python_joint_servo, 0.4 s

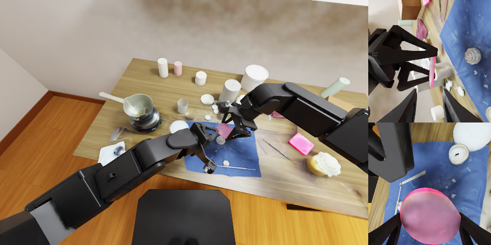R joints -39 40 56 -89 -63 57 69, 453 -140 125, -18 44 -88, 98 10 -16, 68. L joints 12 -18 -53 114 -69 -39 3, 424 -80 153, 46 -80 -39, -19 34 -92, 31. Torso joints 57. Base. Camera 216 27 579, 51 -2 -86, 1 -100 2
right.servo_j([-0.681, 0.700, 0.982, -1.551, -1.104, 0.992, 1.199])
right.gripper.move(0.068)
left.servo_j([0.218, -0.321, -0.921, 1.990, -1.208, -0.673, 0.045])
left.gripper.move(0.031)
torso.move(0.057)
base.move(0.000, 0.000, 0.000)

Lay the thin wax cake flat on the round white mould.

right.gripper.move(0.058)
left.servo_j([0.231, -0.291, -0.932, 1.936, -1.213, -0.657, 0.045])
left.gripper.move(0.026)
base.move(0.000, 0.000, -0.001)
